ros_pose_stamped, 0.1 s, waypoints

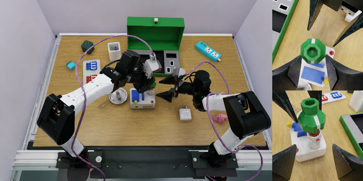R 307 -64 127, 23 97 -8, 97 -23 1, 70. L 310 -8 166, 30 -74 -60, -93 -36 -3, 47. Camera -172 50 947, 49 0 -87, 0 -100 0
right_pose: {position: {x: 0.3075, y: -0.0640, z: 0.1275}, orientation: {x: -0.575, y: -0.459, z: -0.532, w: 0.419}}
right_gripper: {position: 0.0702}
left_pose: {position: {x: 0.3100, y: -0.0076, z: 0.1657}, orientation: {x: 0.732, y: -0.513, z: 0.377, w: 0.243}}
left_gripper: {position: 0.0466}

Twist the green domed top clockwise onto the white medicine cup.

right_pose: {position: {x: 0.3072, y: -0.0640, z: 0.1272}, orientation: {x: -0.577, y: -0.460, z: -0.529, w: 0.419}}
right_gripper: {position: 0.0703}
left_pose: {position: {x: 0.3100, y: -0.0076, z: 0.1657}, orientation: {x: 0.729, y: -0.515, z: 0.379, w: 0.243}}
left_gripper: {position: 0.0015}
